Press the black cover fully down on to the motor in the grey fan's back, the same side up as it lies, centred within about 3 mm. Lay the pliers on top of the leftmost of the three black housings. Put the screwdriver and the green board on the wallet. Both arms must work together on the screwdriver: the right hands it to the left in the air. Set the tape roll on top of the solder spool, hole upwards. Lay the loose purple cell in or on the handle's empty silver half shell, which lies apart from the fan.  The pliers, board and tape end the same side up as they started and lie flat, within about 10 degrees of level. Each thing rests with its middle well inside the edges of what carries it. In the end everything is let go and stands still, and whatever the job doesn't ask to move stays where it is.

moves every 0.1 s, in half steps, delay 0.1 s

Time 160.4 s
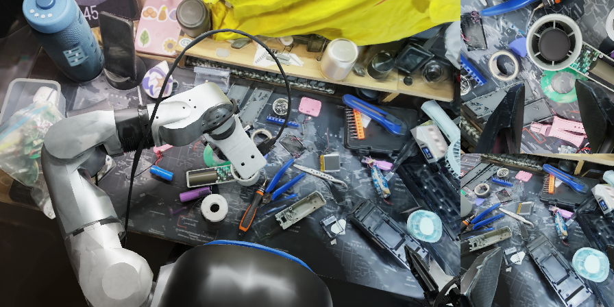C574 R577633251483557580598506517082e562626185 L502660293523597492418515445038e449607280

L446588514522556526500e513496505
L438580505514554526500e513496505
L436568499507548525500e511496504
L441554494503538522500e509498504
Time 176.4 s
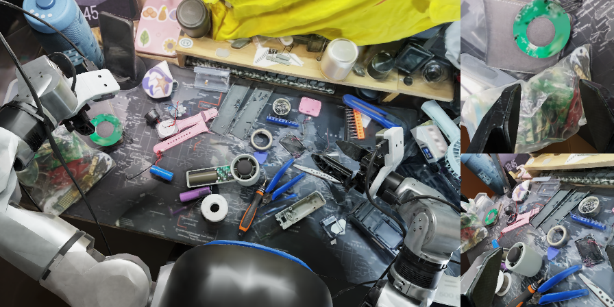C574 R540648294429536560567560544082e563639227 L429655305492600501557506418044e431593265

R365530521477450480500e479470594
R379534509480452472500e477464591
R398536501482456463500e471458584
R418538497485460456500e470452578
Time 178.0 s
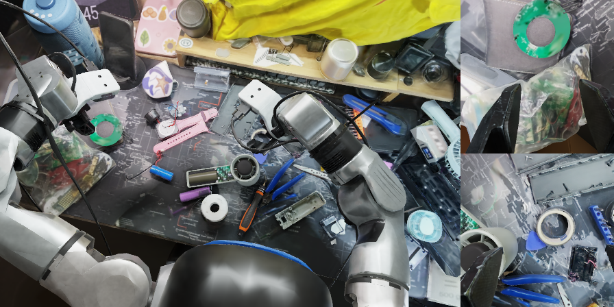C574 R517664304478596515569505572082e547612265 L429655305492600501557506418044e431593265

R493486508505496497500
R491484508
R490484508
R490482510
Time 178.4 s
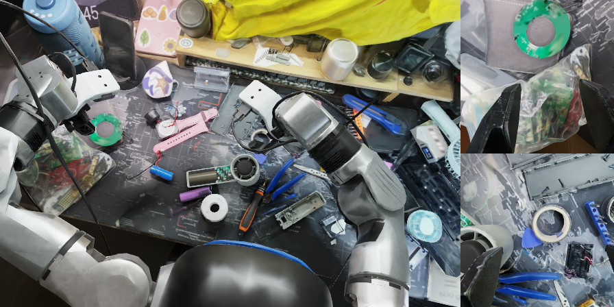C574 R517664304481597515569502572082e547612265 L429655305492600501557506418044e431593265

R493486508
R495494503
R496496501
hold
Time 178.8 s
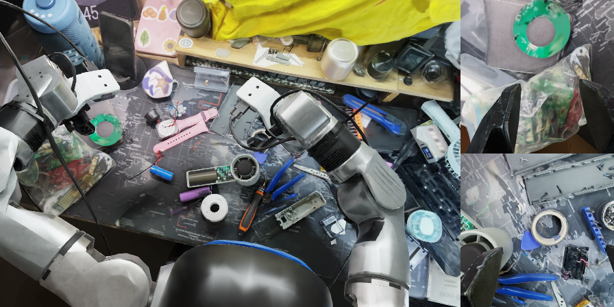C574 R517662305480597517568501573082e546611265 L429655305492600501557506418044e431593265

hold
hold
hold
R500512502500500500478
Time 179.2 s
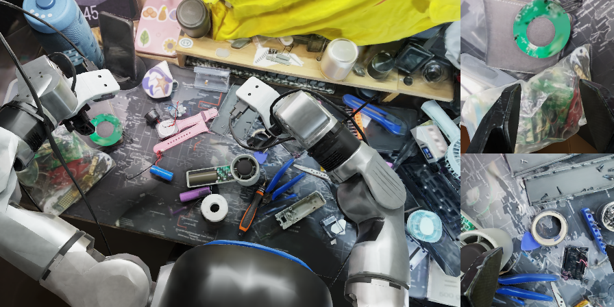C574 R516662306480597517568501574082e546611265 L429655305492600501557506418044e431593265

R500524502500500500478
R503534503500500500487
R505538503
R507526505
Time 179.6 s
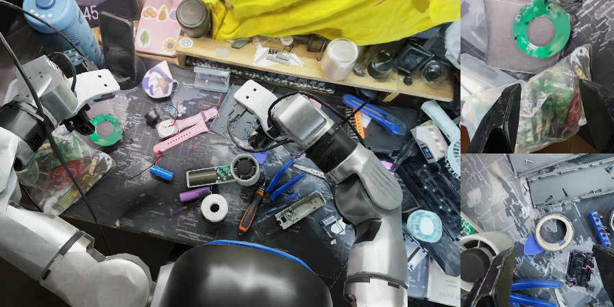C574 R515665305479596516567502574061e546612265 L429655305492600501557506418044e431593265

R507526505
R507528503
R509532502
R507530503
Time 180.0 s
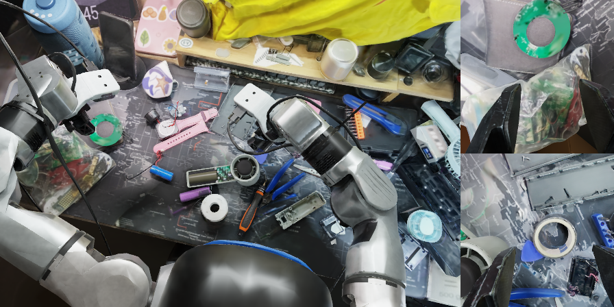C574 R515669306479596516567502574061e545614265 L429655305492600501557506418044e431593265

R507526503
R506524501
R508522500
R508520500
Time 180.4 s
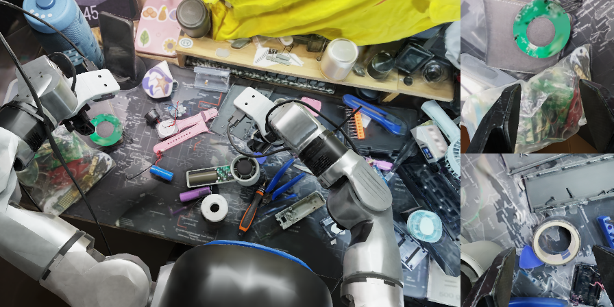C574 R515673306478596517567502574061e544616264 L429655305492600501557506418044e431593265

R506520501
R506520501
R506518501
R508516500
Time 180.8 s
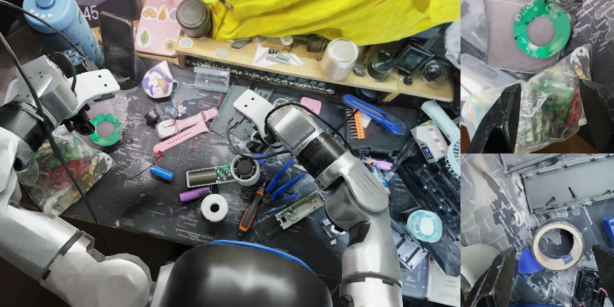C574 R515676306478596517567502574061e543617264 L429655305492600501557506418044e431593265

R508516498
R508518498
R506518499
R506516501
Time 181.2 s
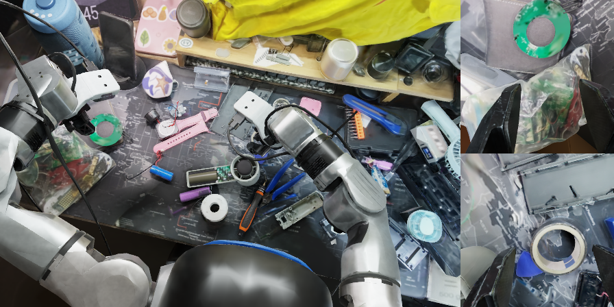C574 R515677306478596517568502574061e543618264 L429655305492600501557506418044e431593265

R508516498
R508516498
R508518498
R508518500
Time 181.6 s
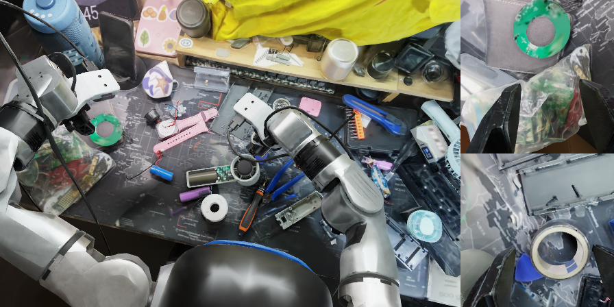C574 R515679306478596517568502574061e542619263 L429655305492600501557506418044e431593265

R508516498
R506512499
R506508499
R508508498
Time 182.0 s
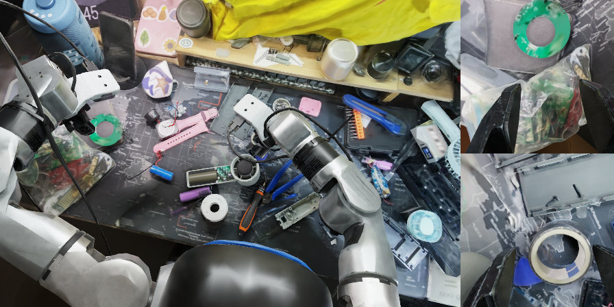C574 R515681306478596517568502574061e542619263 L429655305492600501557506418044e431593265

R508506498
R506506499
R506504499
R504504499
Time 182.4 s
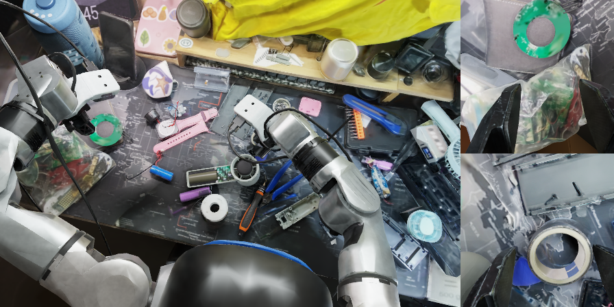C574 R516681306479596517568502574061e542619263 L429655305492600501557506418044e431593265

hold
hold
hold
hold
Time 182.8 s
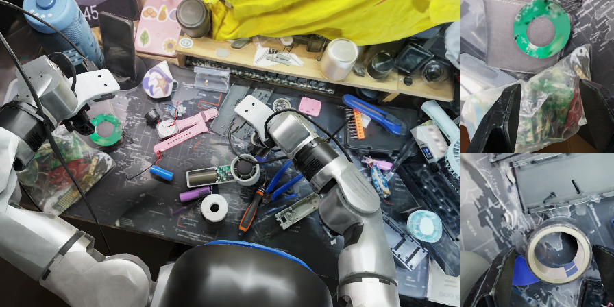C574 R516681306480596517568501574061e542620263 L429655305492600501557506418044e431593265

R500500500500500500460
R500500500500500500460
R500500500500500500460
R500500500500500500460
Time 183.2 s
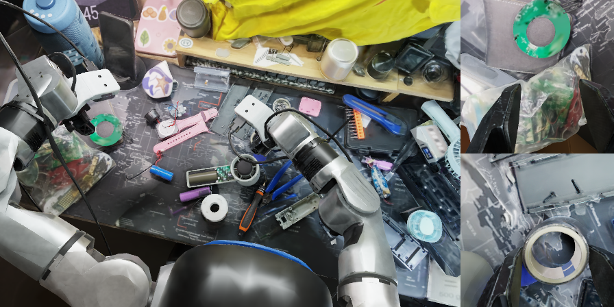C574 R516681306480596517568501574049e542620263 L429655305492600501557506418044e431593265

R500500500500500500460
R500454500
R500410500
R498420498
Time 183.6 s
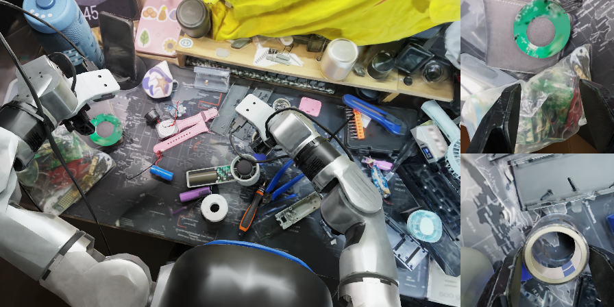C574 R517678306481597518568500574049e543619263 L429655305492600501557506418044e431593265

R488460492
R491490494
R494494499
R496494501
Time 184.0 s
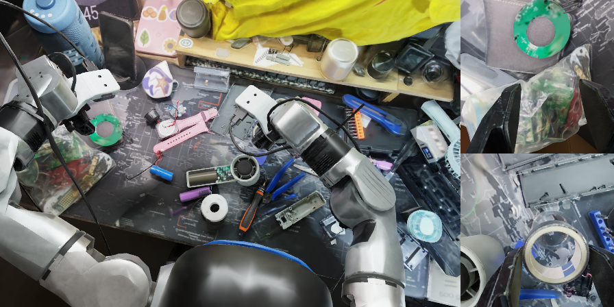C574 R517671306481597517567500574049e545615264 L429655305492600501557506418044e431593265

R496494501
R496496501
R498496500
hold
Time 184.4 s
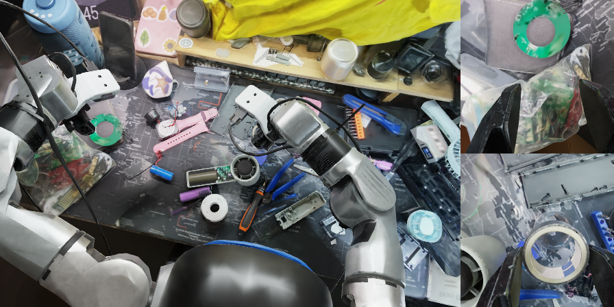C574 R516671306480597517567501574049e545615264 L429655305492600501557506418044e431593265

hold
hold
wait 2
R492496502504494499490e500498500
R468488505510478500490e497494503
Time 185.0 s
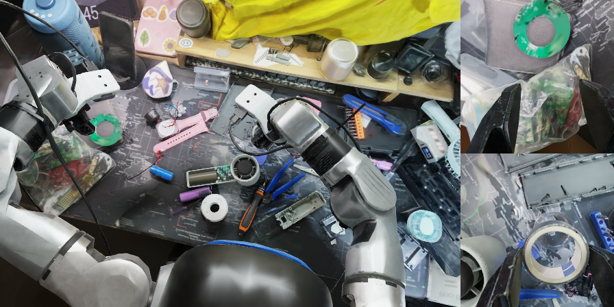C574 R516670306480596517567501574049e545614265 L429655305492600501557506418044e431593265

R437480503518452500490e491486506
R405478488523426501490e488480509
R385482459522404499490e484474510
R383494423518392496490e482472510
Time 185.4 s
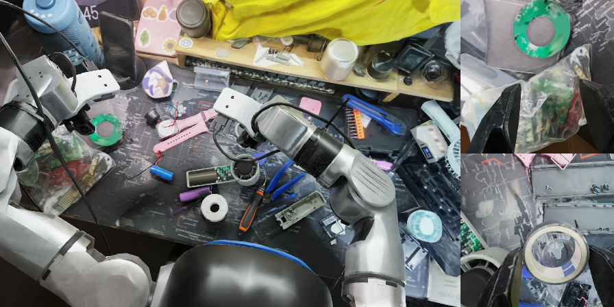C574 R504666306473594521543492590049e543611266 L429655305492600501557506418044e431593265

R400512384507384492490e481472508
R430530355495384487490e481472508
R467540346486392483490e483474506
R500540355482408481490e487478505
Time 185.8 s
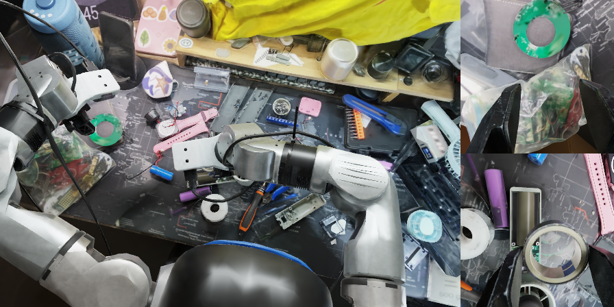C574 R488666286468595504477488597049e540606267 L429655305492600501557506418044e431593265

R519534379480430484490e490484502
R521524418483454489490e494490501
R514514458491478494490e498498500
R505508485495492497490
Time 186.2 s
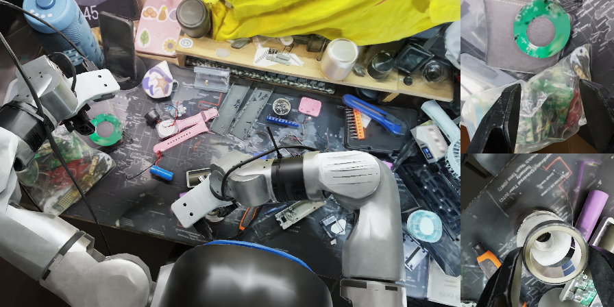C574 R490670268478596484441500581049e538602268 L429655305492600501557506418044e431593265

R501504496
R500504498
hold
hold
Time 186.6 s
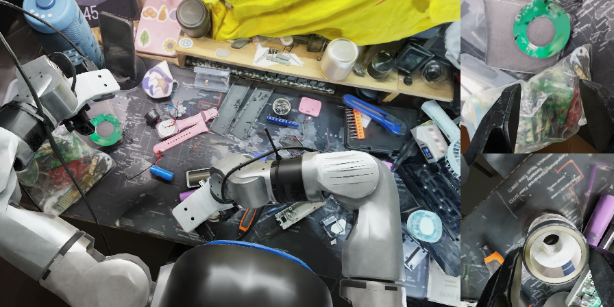C574 R491671267480596483439502579049e538602268 L429655305492600501557506418044e431593265

hold
R500506500
R500508502
R500510502
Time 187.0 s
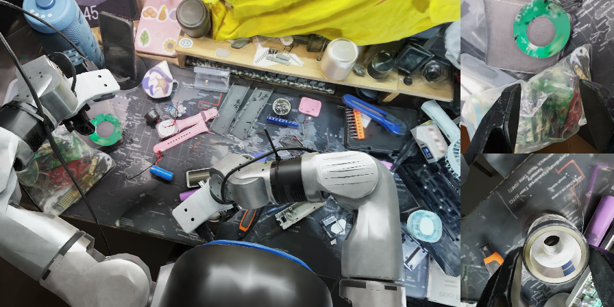C574 R491671266480596482439502579049e538603268 L429655305492600501557506418044e431593265

R500512502
R500512500
R500510502
R500510502
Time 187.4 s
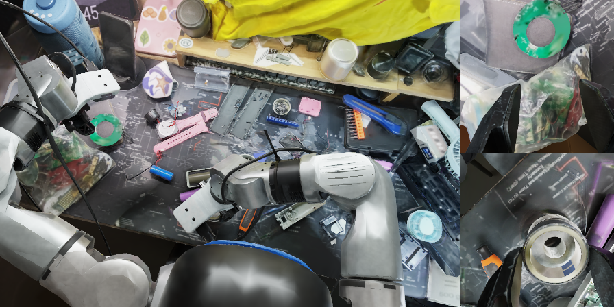C574 R491673267480596482439502579049e538604268 L429655305492600501557506418044e431593265

R500512502
R498508500
R498504502
hold
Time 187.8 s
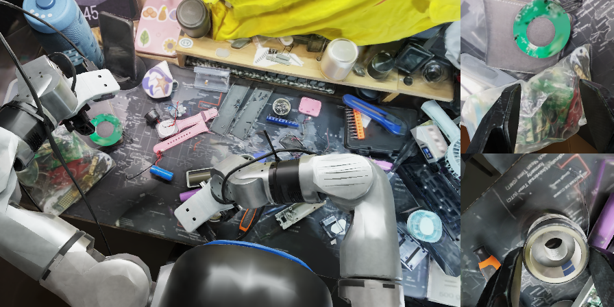C574 R491674267480596482439502579049e538605268 L429655305492600501557506418044e431593265

hold
hold
R500502500502502500514
R500502500502502502513
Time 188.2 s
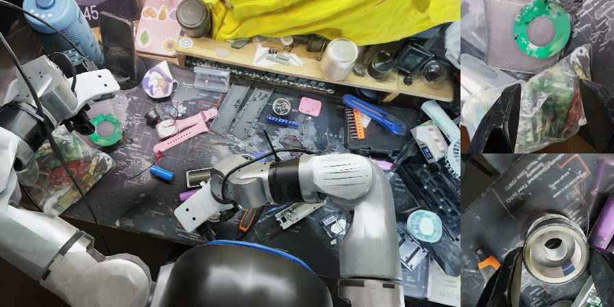C574 R491674267480596482439502579049e538605268 L429655305492600501557506418044e431593265

R500502500502502500511
hold
hold
hold
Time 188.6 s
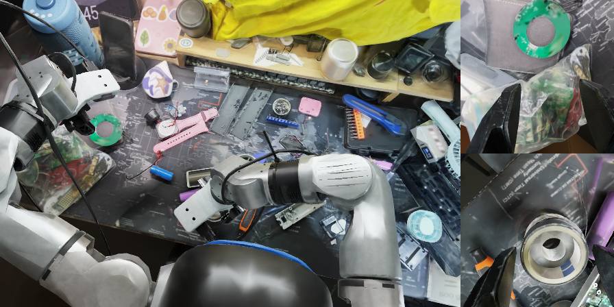C574 R491675267480596483440501580060e538605268 L429655305492600501557506418044e431593265

hold
R500458500
R500416500
R497386497497498503500
R493384487495498503500
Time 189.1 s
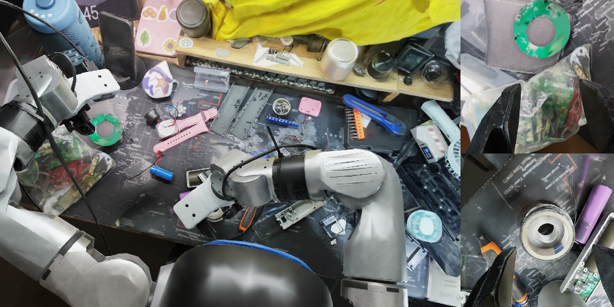C574 R492666269481597486439500579060e539599268 L429655305492600501557506418044e431593265

R491426488495498503500
R492466490
R494492493
R496496499
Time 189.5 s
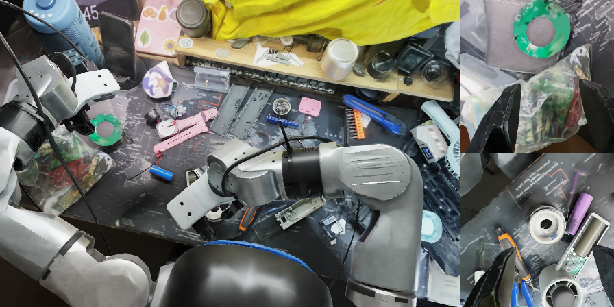C574 R491655268480597484438501579060e540591268 L429655305492600501557506418044e431593265

R498496498
R498496498
R498496498
hold
hold
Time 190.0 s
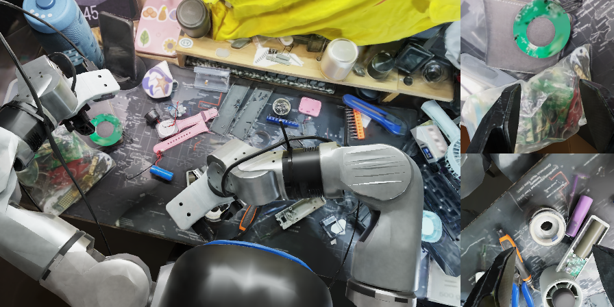C574 R491655267480596483438501578060e540591268 L429655305492600501557506418044e431593265

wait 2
R498504500498502498500e494500501
R491514498495506495500e482502502
R485528497492512491500e462504504
R479542498489518488500e445508502
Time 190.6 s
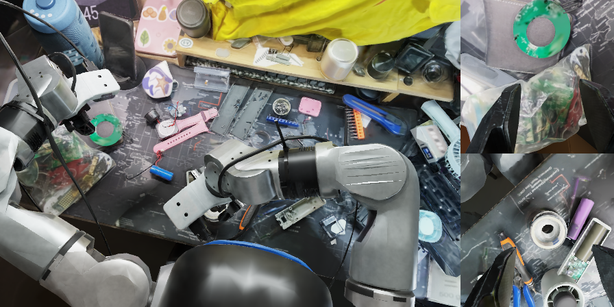C574 R490656266481596481439504579060e538592268 L429655305492600501557506418044e431593265

R476552503491524486500e432510498
R471558508494528483500e423512492
R471560516503532483500e417514487
R469558525509534486500e418518479
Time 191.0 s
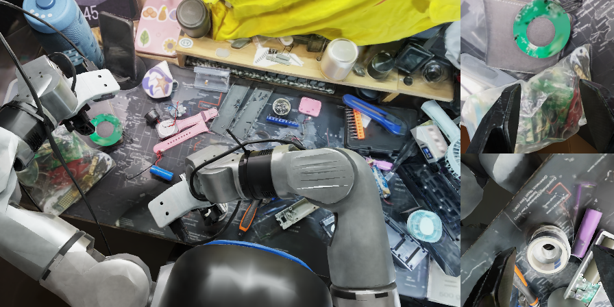C574 R484664265487597478449512585060e526593267 L429655305492600501557506418044e431593265

R468550533514532489500e425518475
R467542538519528492500e433520471
R468532542522524495500e445518471
R473522538520520498500e458516476
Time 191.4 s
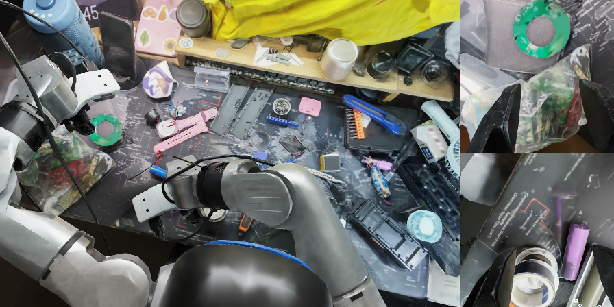C574 R477672268490599487464509593060e513596263 L429655305492600501557506418044e431593265

R484512532516514501500e476510485
R497506525510508500500e491504494
R506504519506504499500
R505502515
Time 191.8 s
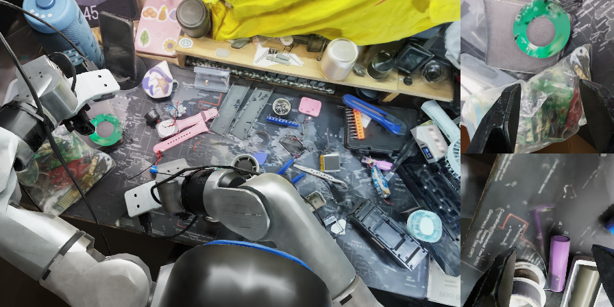C574 R473674271489599494470503595060e508598260 L429655305492600501557506418044e431593265

R507502515
R507502513
R506502511
R504502509
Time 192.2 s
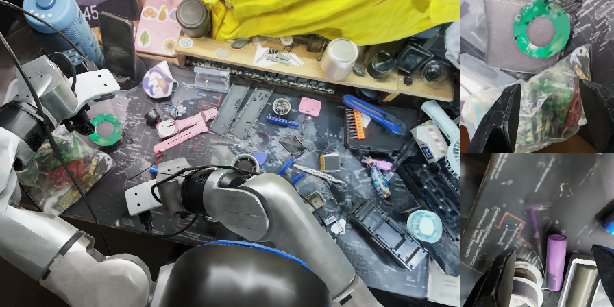C574 R473675272489599495471502596060e508598260 L429655305492600501557506418044e431593265

R503502505
R501500504
hold
hold
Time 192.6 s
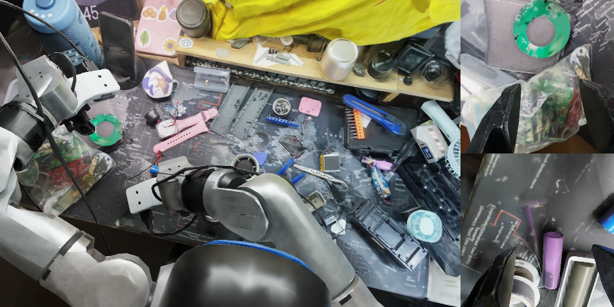C574 R474675273490599496471501596060e508598260 L429655305492600501557506418044e431593265

R502506502500500500473
R503510503502502500473
R503512503502502500484
R501510504
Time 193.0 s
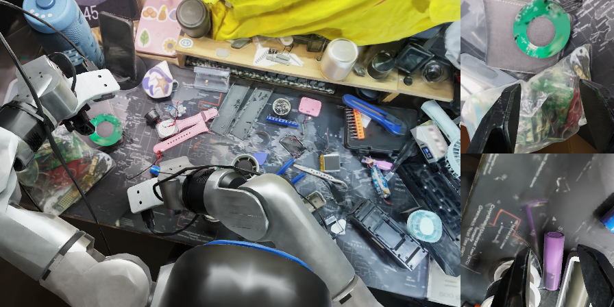C574 R474676273490599496471501596035e508599260 L429655305492600501557506418044e431593265

R503510503
R500510502
R500510502
R500512500
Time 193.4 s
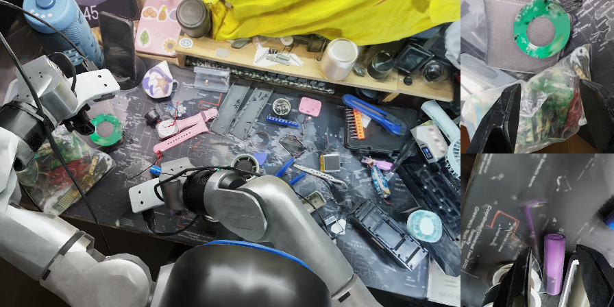C574 R474677273490599496473502596034e508600259 L429655305492600501557506418044e431593265

R500512502
R500512502
R499510504
R501510504
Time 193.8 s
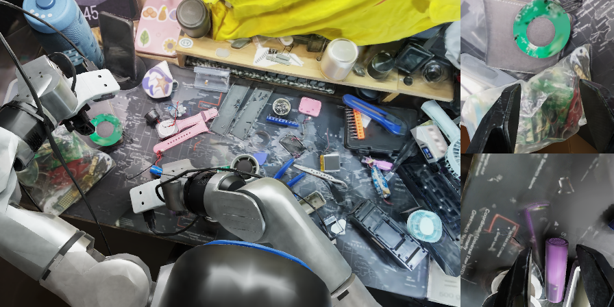C574 R474679273490599495473502596034e508602259 L429655305492600501557506418044e431593265

R500510502
R500510502
R500508502
R500504502
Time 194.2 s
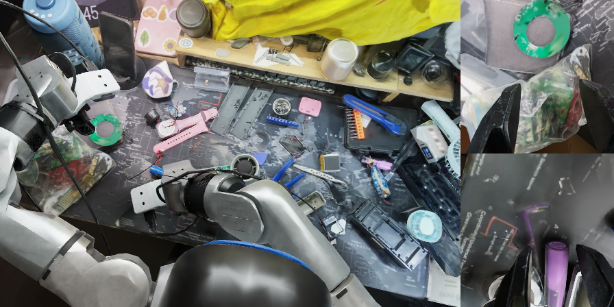C574 R474681273489599496473501596034e507604259 L429655305492600501557506418044e431593265

hold
hold
hold
R500502502500498500466
R500500502500498500467
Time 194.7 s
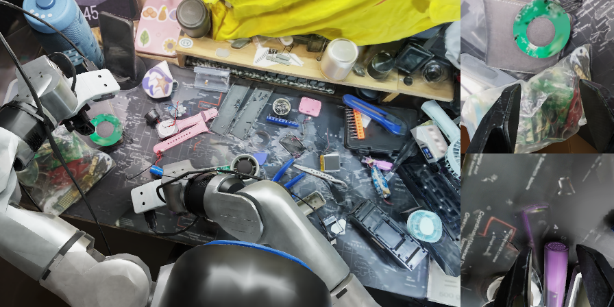C574 R474681273489599496473501596027e507604259 L429655305492600501557506418044e431593265

R500500500500500500480
R500500500502500500483
R500500500500500500483
R500500500500500500483
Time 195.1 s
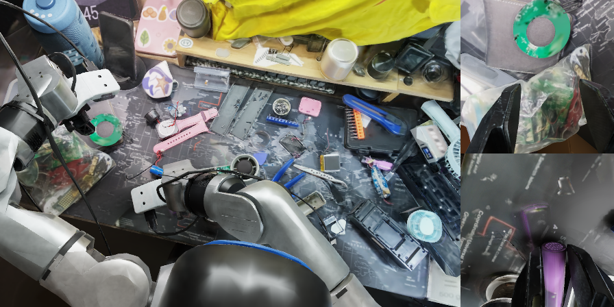C574 R474681273489599496472501596018e507604259 L429655305492600501557506418044e431593265

R484478493
R469456488500502500490
R470422486
R482404483494504501490
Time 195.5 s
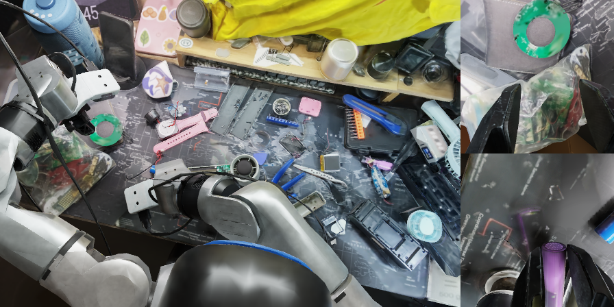C574 R471676274490600499471498596018e506600258 L429655305492600501557506418044e431593265

R493394485492504502490
R493394479490502502490
R494434481492502502490
R495470485492500502490
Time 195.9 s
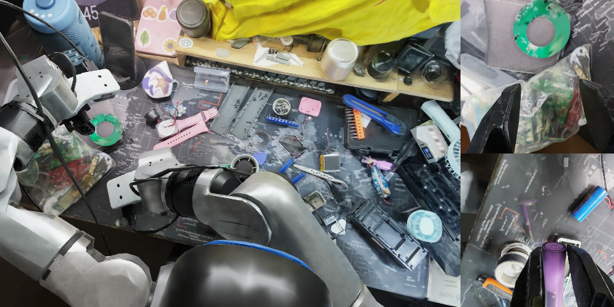C574 R470658274491600499472498596018e506587257 L429655305492600501557506418044e431593265

R497496488494500501490
R497496495
R498496498
R496496501
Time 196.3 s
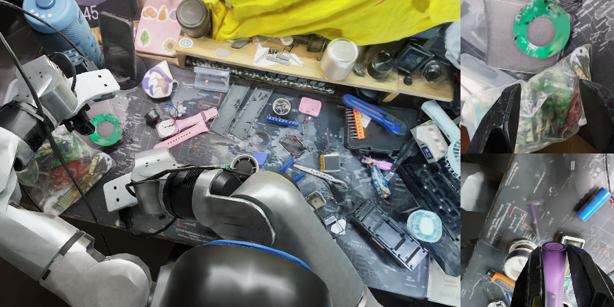C574 R470657272491600496472501596018e507585257 L429655305492600501557506418044e431593265

R498496500
hold
hold
hold
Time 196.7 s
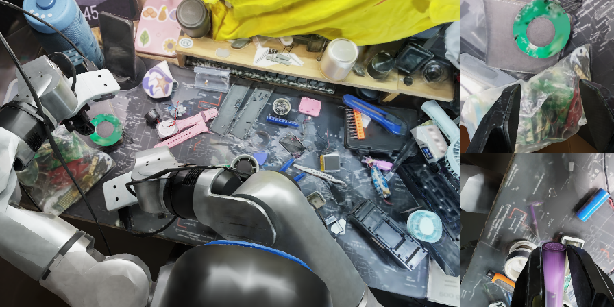C574 R470656272491599496472501596018e507585257 L429655305492600501557506418044e431593265

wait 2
R503500505e505498503
R518500519504500499490e514496507
R539500539512498497490e528492516
R567502555517494492490e544488523
R590504569520490490490e555486527
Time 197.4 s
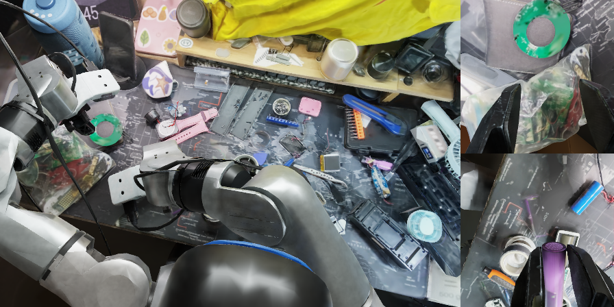C574 R474655275490599498473499596018e511584259 L429655305492600501557506418044e431593265

R611508568519488486490e567486527
R628514561517486484490e579488524
R640522542513484483490e588492520
R645528520509482484490e595494514
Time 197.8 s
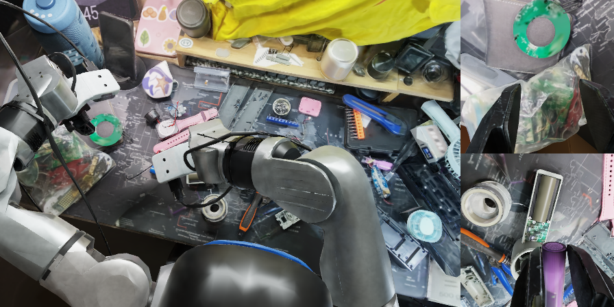C574 R493656287495600508469491595018e523581263 L429655305492600501557506418044e431593265

R644536494501480487490e597498506
R634540467496478491490e598500497
R618540442491478496490e594504488
R597538420486478501490e586506482
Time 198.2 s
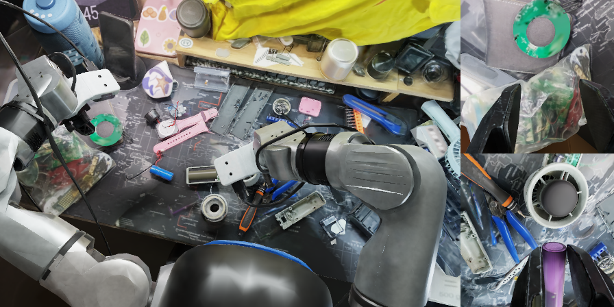C574 R518661286499600508463492592018e541581264 L429655305492600501557506418044e431593265

R574534408483480506490e577508477
R554530407481482508490e564510476
R535522415484486510490e552510477
R519516428488488509490e537508482
